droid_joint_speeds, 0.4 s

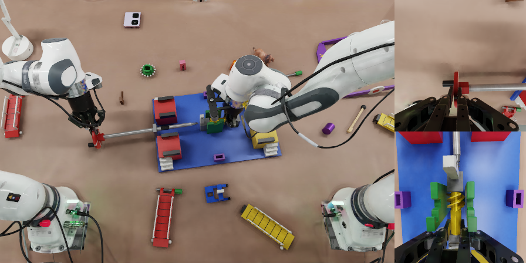R joints 11 22 39 -131 -22 150 -31, 321 -91 65, -3 7 -100, 99 15 -2, 21. L joints -13 -2 -5 -153 -14 126 -15, 261 407 86, -48 -7 -87, 14 -99 1, 9. Camera -94 15 1027, 35 1 -94, 1 -100 -1

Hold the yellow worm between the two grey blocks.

[0.00, 0.00, 0.00, 0.00, 0.00, 0.00, 0.00, 1.00, 0.00, 0.01, 0.00, 0.00, 0.00, 0.01, 0.00, 1.00]
